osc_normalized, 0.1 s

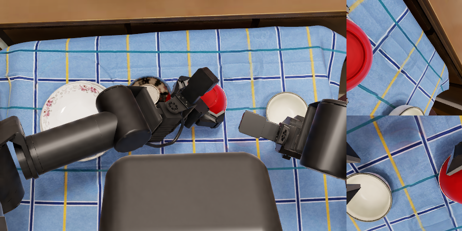R 275 -251 94, 27 -5 -96, 90 -33 27, 31. L 380 -79 45, 44 -54 -71, -76 -65 2, 105. Camera 102 12 1084, 22 0 -98, -1 -100 0

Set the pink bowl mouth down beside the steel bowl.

[-0.009, -0.007, -0.010, -0.027, 0.016, -0.013, 0.40, 0.006, 0.002, -0.016, 0.017, -0.014, 0.008, -0.61]
